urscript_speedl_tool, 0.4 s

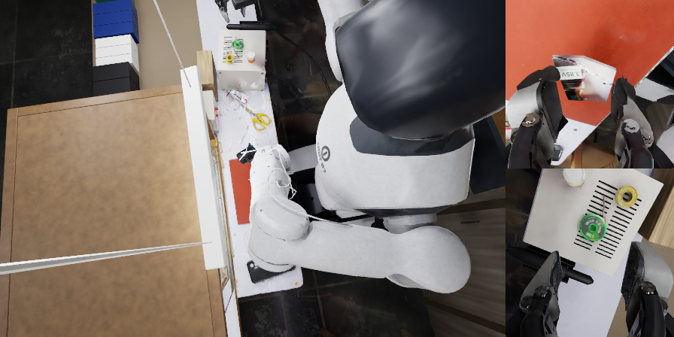R -62 796 737, 15 92 -36, -92 0 -38, 57. L 44 1020 206, -4 100 0, 82 4 57, 42. Camera 1094, 0 97 24, 100 0 0

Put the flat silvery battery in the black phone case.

speedl(in_tool([0.000, 0.000, 0.000, 0.00, 0.00, 0.00]), a=5) # right
rq_move(135) # right
speedl(in_tool([-0.293, -0.103, 0.007, 0.14, 0.02, 0.94]), a=5) # left
rq_move(255) # left
